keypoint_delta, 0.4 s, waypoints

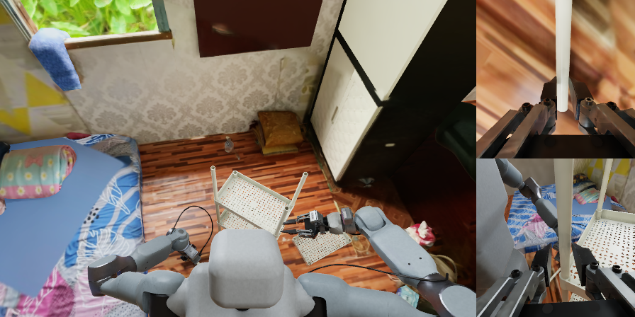R 185 989 345, -94 34 3, 3 0 100, 26. L -214 1576 372, 11 99 -5, -63 3 -78, 15. Camera 1624, 2 84 55, 100 -2 0

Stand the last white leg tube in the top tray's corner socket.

R554527473496501551521504556 L407420582582484508555481490
